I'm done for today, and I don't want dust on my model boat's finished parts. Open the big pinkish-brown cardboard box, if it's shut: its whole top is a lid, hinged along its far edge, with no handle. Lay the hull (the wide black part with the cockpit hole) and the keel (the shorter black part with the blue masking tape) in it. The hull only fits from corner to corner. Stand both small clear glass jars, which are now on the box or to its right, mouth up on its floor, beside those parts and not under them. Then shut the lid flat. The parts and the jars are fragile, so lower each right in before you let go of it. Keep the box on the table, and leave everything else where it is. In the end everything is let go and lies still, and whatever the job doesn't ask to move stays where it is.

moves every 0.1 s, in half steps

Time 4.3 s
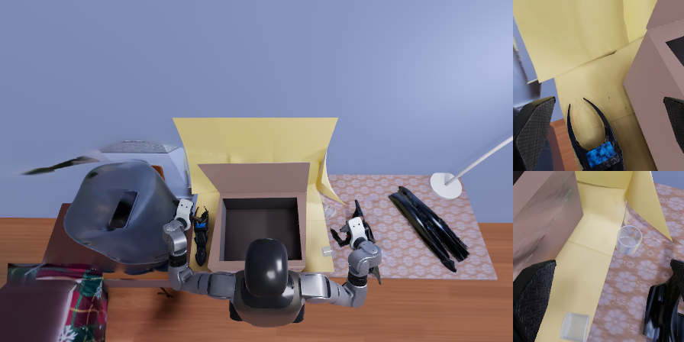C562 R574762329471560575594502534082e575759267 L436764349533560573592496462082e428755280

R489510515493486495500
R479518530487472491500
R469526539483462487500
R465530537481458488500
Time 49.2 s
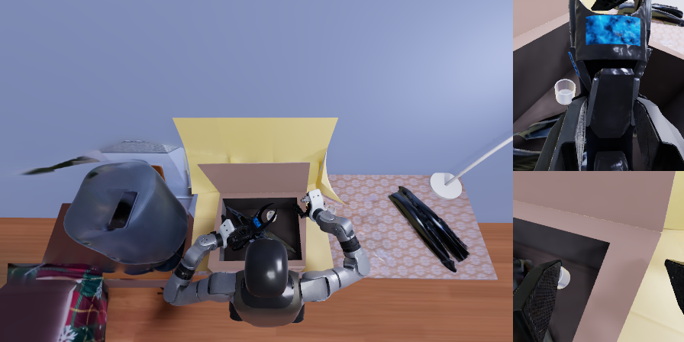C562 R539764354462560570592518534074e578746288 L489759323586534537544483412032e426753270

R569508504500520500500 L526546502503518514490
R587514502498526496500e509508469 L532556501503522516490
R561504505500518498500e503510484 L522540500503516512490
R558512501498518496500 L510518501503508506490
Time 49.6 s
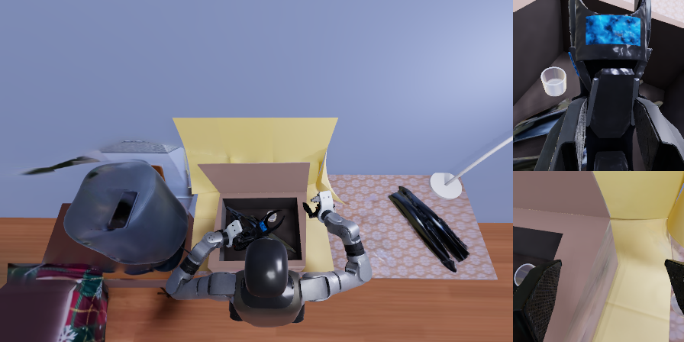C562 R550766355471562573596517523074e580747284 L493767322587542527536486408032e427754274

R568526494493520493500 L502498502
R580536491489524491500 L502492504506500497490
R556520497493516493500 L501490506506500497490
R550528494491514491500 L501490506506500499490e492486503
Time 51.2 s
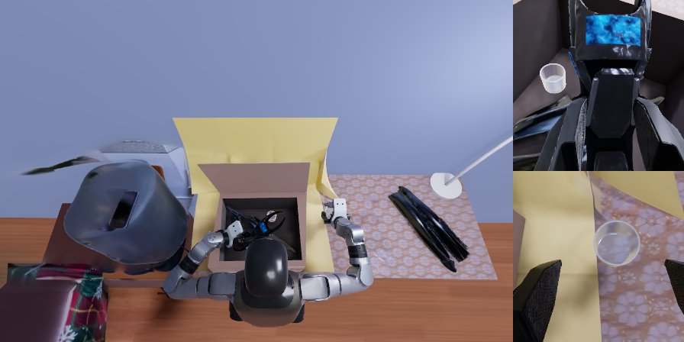C562 R573786350499579562600502499074e580748280 L493768322586543527535487407032e426752275

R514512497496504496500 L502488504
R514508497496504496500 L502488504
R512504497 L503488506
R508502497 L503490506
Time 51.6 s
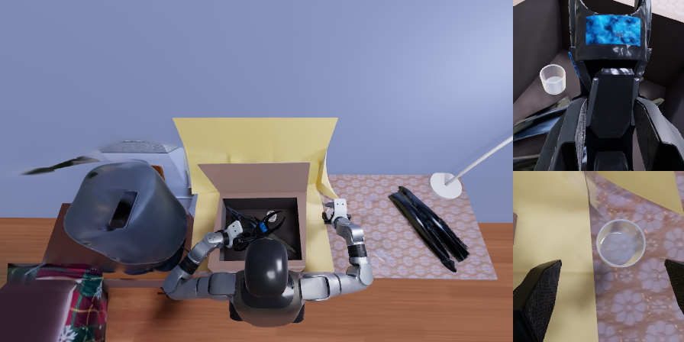C562 R574788349501580560600501497074e580748281 L493768322586542527536487407032e426752274

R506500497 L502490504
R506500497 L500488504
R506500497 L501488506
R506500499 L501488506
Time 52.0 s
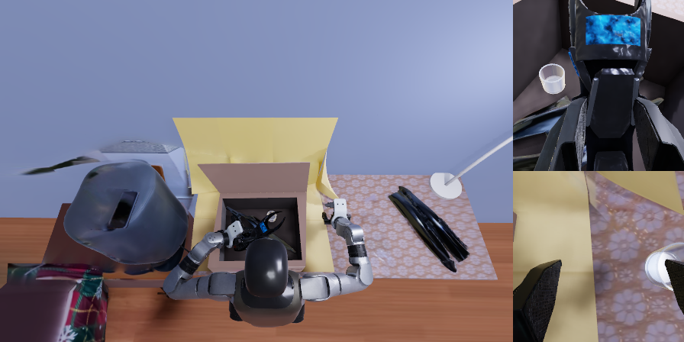C562 R574788349501580560600501497074e580748281 L493769322586542527536487408032e426752274

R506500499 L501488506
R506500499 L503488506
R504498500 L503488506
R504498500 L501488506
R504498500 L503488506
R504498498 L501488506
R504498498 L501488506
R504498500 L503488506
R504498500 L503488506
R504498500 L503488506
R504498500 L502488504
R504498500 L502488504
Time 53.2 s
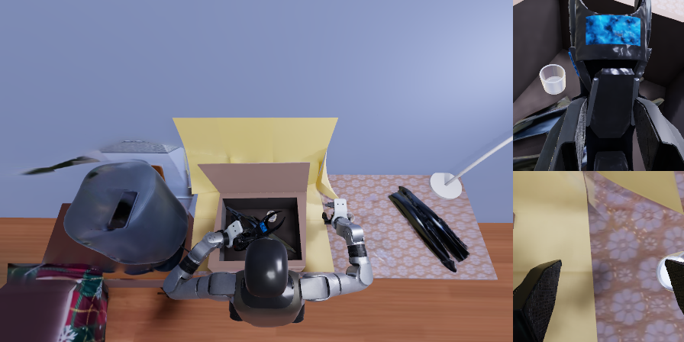C562 R575788349501580560600501497074e580748281 L493768322587542527536487407032e426752274

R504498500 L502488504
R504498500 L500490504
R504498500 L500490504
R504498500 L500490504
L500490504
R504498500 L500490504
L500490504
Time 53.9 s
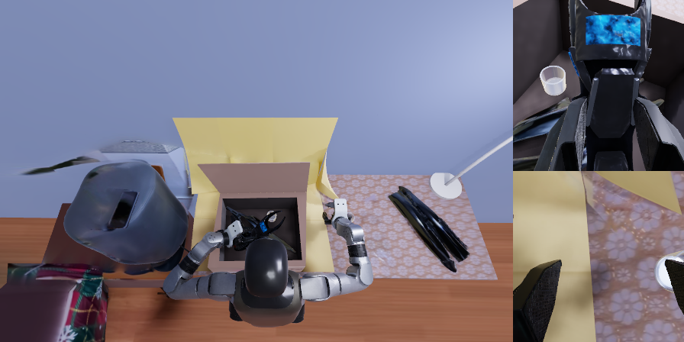C562 R575788349502580560600500497074e580748281 L493768322587542527536487407032e426752274

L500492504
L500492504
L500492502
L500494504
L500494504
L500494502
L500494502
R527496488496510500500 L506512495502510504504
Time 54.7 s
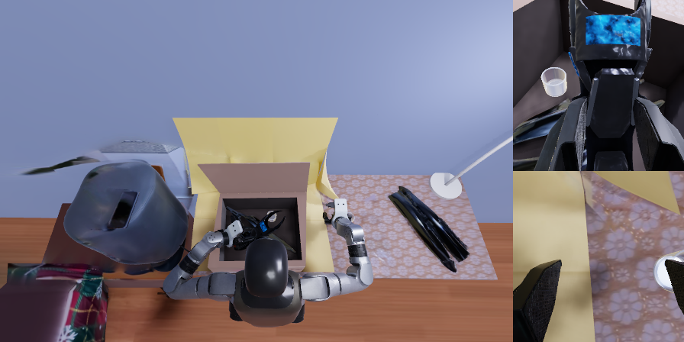C562 R575788349502580560600500497074e580748281 L493768323587541528536488407032e425752274

R556494475492522501500 L509530489503520510500
R562494470490524503500 L509538489503524512500
R564498472488526505500 L507540485503526514500
R568502472488528505500 L507540483503526516500
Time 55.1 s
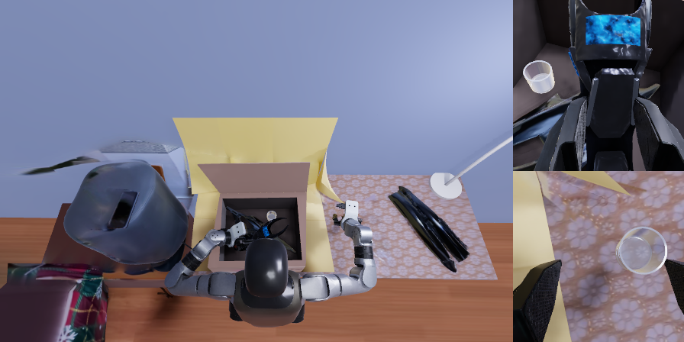C562 R587787344511584553598499481074e582745279 L495774320587547515522490403032e426752278

R562506474488526505500 L505534484503524514500
R538528495494516505500 L500534482502524518500
R517552513496506502500 L496536478502528524500
R512568523 L490542475505530530500
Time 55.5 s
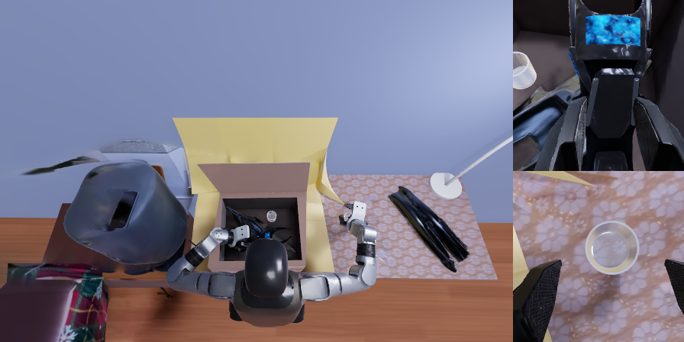C562 R593792344513586550596501473074e581745281 L495779317583556502507494400032e427752282

R512570521 L484544473503528530500
R513550511 L486532481502518522500
R510532503 L489532487502514520500
R506520501 L489536489504512520500
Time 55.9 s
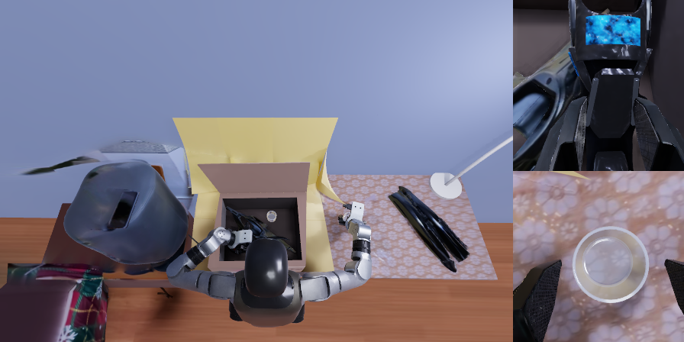C562 R595799347514586549596500472074e579748284 L493785313574567494496495400032e427750284

R500516504 L491536487504512520500
R500512502 L493524493503508514500
R498506500 L495518494503508510500
R498504500 L495518494503506510500
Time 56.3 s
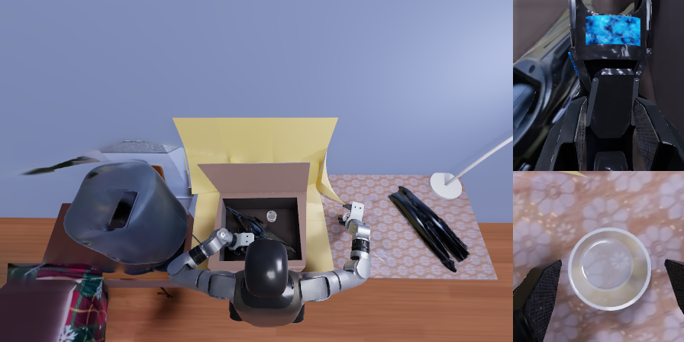C562 R595801347515586549596500472074e579748285 L492790311568573491491495400032e427751286

R496502502 L495518494503506510500
R496502502 L496514496505504508500
R498504500 L498512498505504508500
R498506498 L498512498505504508500
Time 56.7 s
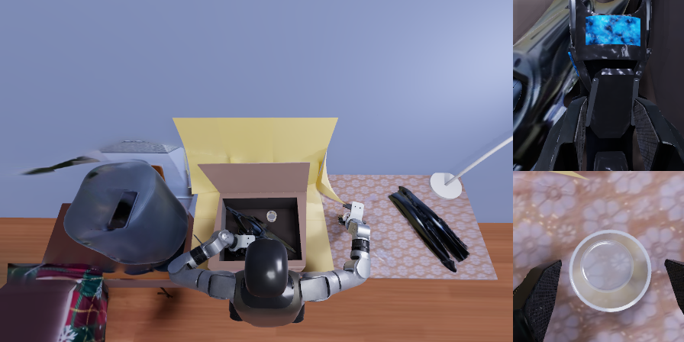C562 R595801347515586549596500472074e579748285 L491792310565575490489496401032e428751286

R496504498 L496514498503504508500
R498504498 L496510498503504506500
R496504500500498500494 L498506500
R496504500500498500494 L498504502
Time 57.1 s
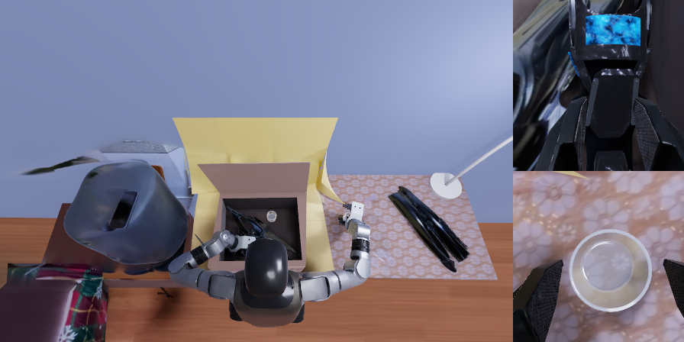C562 R595801347515586549596500472070e579748285 L491794310562577489487496401032e428751287

R498504500500498500489 L498502502
R498504498500498500489 L498502504
R498506498498500500489 L498502504
R498504498498500500489 L498502504
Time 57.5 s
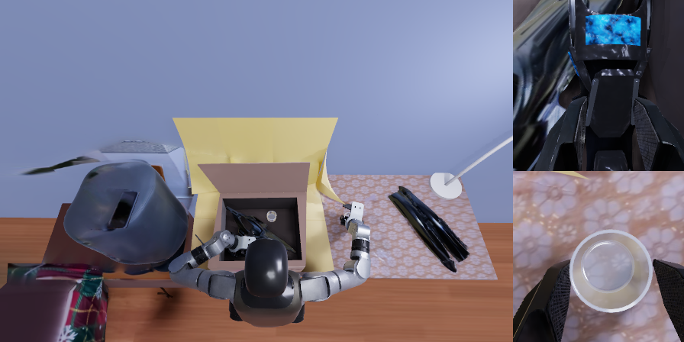C562 R595801347514586549596500472054e579748285 L491794310562577489487496401032e428751287

R498504498498500500489 L498502504
R496504498498498500489 L498502504
R498504498500498500489 L498502504
R498504498500498498489 L498502504
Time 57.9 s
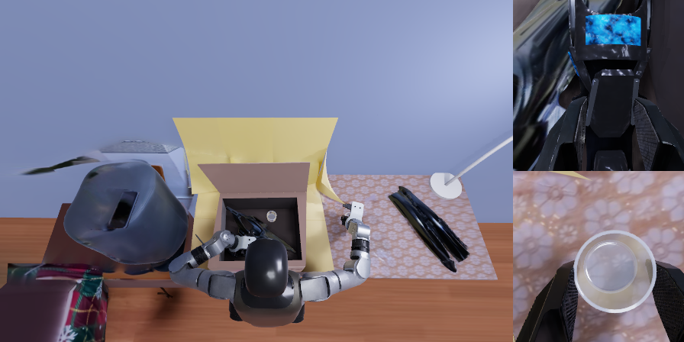C562 R595801347514586550596500472045e579748285 L491794310562578488487496401032e428751287

R498504498500498498494
R498504498498500498494
R498504498498500500494
R498504498498500500504
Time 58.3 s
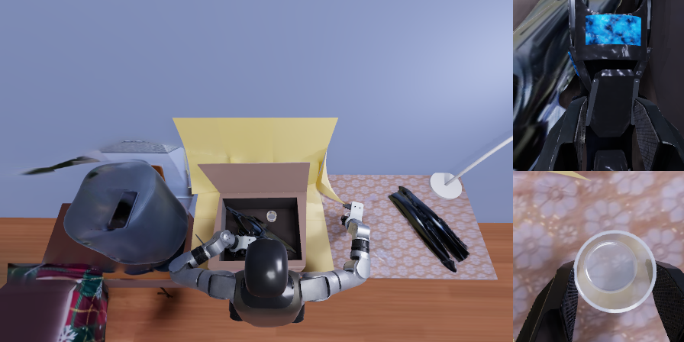C562 R595801347515586550596500472045e579748285 L491794310562578488486496401032e428751287

R498504498
R498504498
R496504498
R498504498
R496504498
R496504498
R496504498
R496504498
R498504498
R496504498
R496504498
R496504498
R496504498
R496504498
R496504498
R498504498
R498504498
R498504498
R498502498
R498502498
R498504498
hold
R498504498
hold
hold
hold
hold
R500502498
R500502498
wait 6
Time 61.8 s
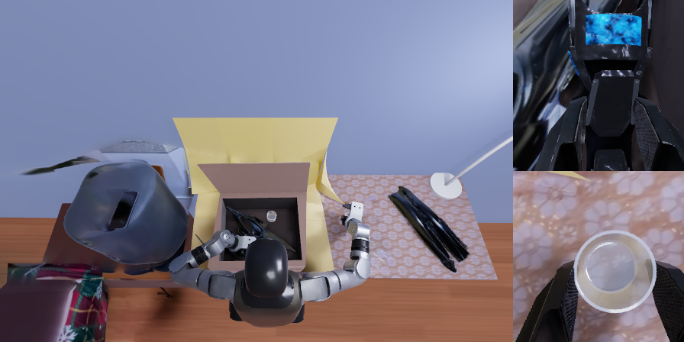C562 R595801348515586549596499472045e578748285 L491794310562578489487496401032e428751287

R493474491500496498500 L500500498500500500514
R488444483502492496500 L500500498500500500512
R487438487504490496500 L502498498500502500507
R467430517515486493500 L502498496500502498519
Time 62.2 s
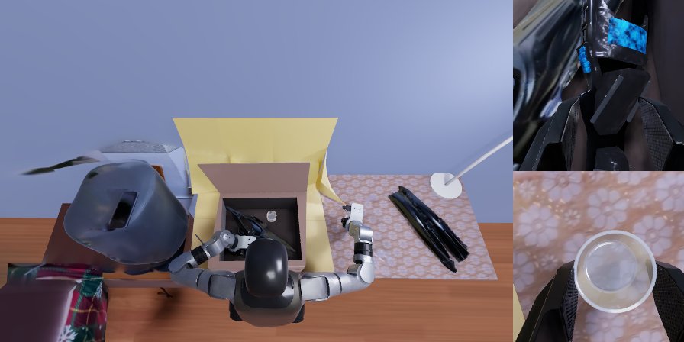C562 R593795344515586548597496477045e581746281 L490794311561579490488497401048e428751287

R449436531519484492500 L502498496500502498519
R437434536521480490500 L503498494498502498510
R456450528516486495500 L506496495
R456452526516486495500 L505498493
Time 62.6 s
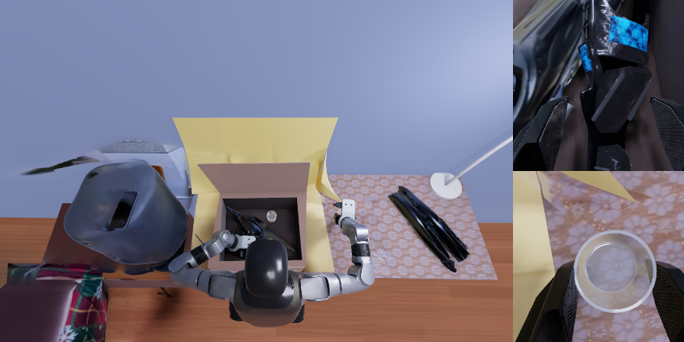C562 R584788347513582556599494487045e581746281 L490794311561579490488497401062e428751287

R451448531518484494500 L505498493
R435438534521478492500 L505498493
R454452526518484494500 L505498493
R444442523519478492500 L510466495495502488500
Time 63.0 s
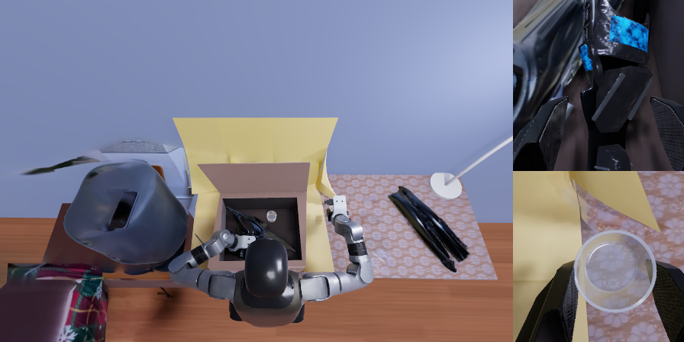C562 R576782351509577563600491497045e580747282 L490794311561579491488497401062e428751287

R428424526523472490500 L512432499490502481500
R408408526527464488500e493492531 L517414529493496470494
R407410518525462486500e493486535 L521414558499490464494
R418428507519466486500 L511430573505486465489
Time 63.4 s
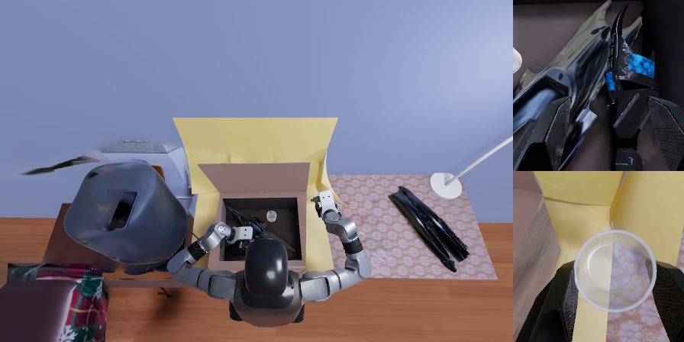C562 R560767356499567574597483517045e579745287 L492782318572569494493498400055e428749288

R428440502515470487500 L500440572507486469489
R438454498511474489500 L492450567510486475489
R433462494511474489500 L484450566512486475489
R427470490511474489500 L473450563512486475489
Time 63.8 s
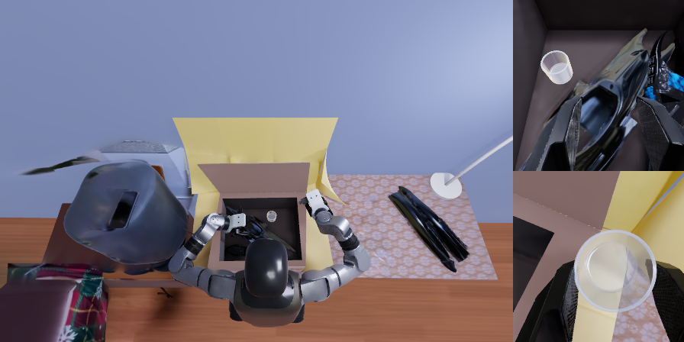C562 R547760355491563577591474532045e578742292 L489774331581559505504504400038e428750290

R425474489511474489500e494476525 L469450561512486477489
R424496485509478489500e492484521 L463454556514484477489
R426514482507482491500 L458456552514484477489
R422526479505484493500 L452454550514484477489
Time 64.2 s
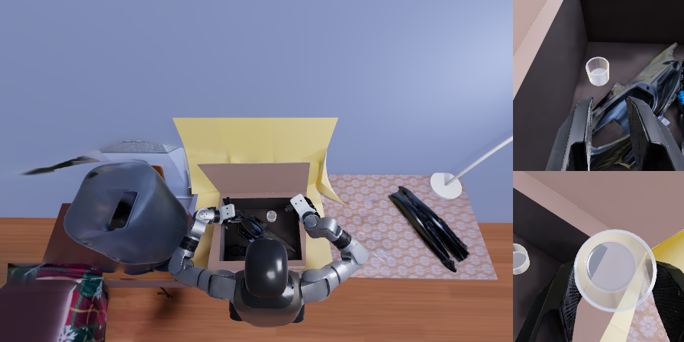C562 R534761352484560578583466544045e576741297 L482768341585549518516510402021e428750289

R451514488506492495500 L469466533511490483489
R463524485500498498500 L464468527511490485490
R464538481498502498500 L458464528511490485492
R454550474494502501500 L445460535512486481494
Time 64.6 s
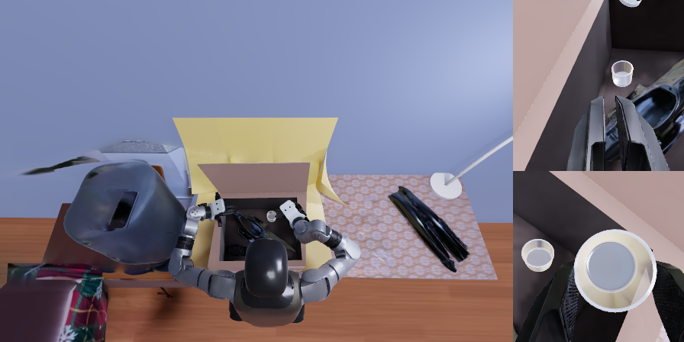C562 R526767348483562576581465547045e571746300 L474764347587541528525513404005e428750289

R470534483 L460468526511490485495
R474538484492506501500 L458462524513490485500
R472548480486508503500e481518508 L452458522513490485500
R464562475482510504500e475524508 L440452527517486482500
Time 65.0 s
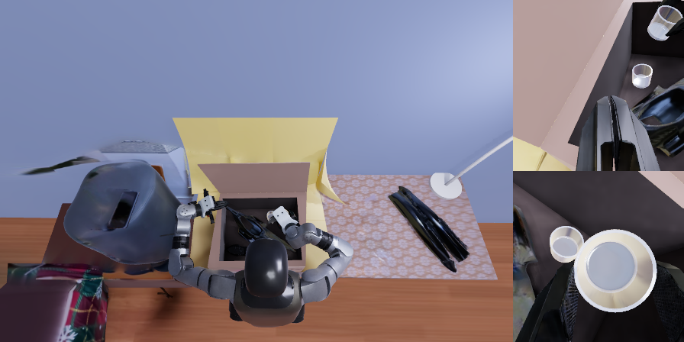C562 R520777344484568571582469548045e567751301 L465760352586534537534516407000e428750289

R481540486488510503500 L460464520513492487500
R485536491486508505500 L457460518513490487500
R493542495480510506500 L452454520515488487500
R489552493477510508500 L440446523515486485500
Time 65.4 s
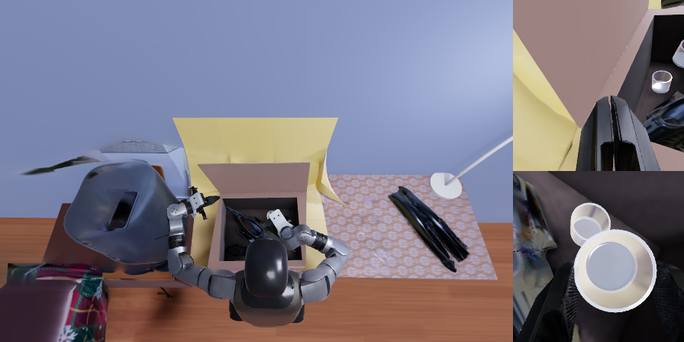C562 R517786340485576563585477548045e565754301 L457754356585526546542519411000e428749291

R494550497477508510500 L444438529517484486500
R500544502479506510500 L449436533517484486500
R505536506483506510500 L457440532515484489500
R503522506491504509500 L472458521509490491500
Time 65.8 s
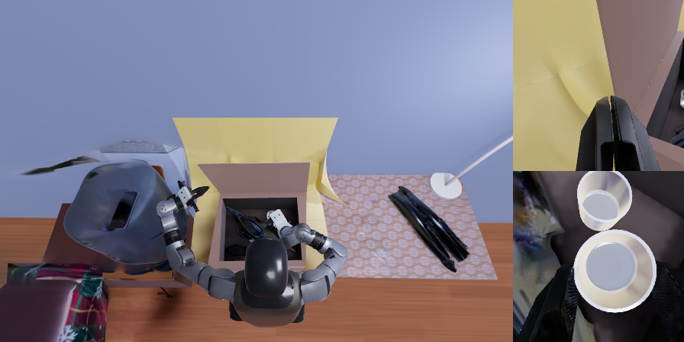C562 R517795339483584552587488548045e564756300 L448744362581515557553523418000e429746295

R501512506495502507500 L481468516508492495500
R501506510499502506500 L487466515508494495500
R501504510499502506500 L489464517508494497500
R501502510501502506500 L491470515506494497500
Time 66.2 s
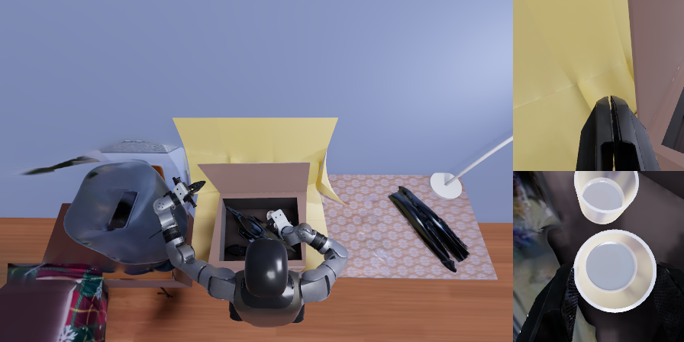C562 R517797339481586548587493548045e565757299 L445739366578511561558525422000e430743297

R501500510500502504500e495512494 L495478512
R501498510e493512495 L497484508502498498500
R501496510502502504500 L499486506
R501494512 L500488504502500500500
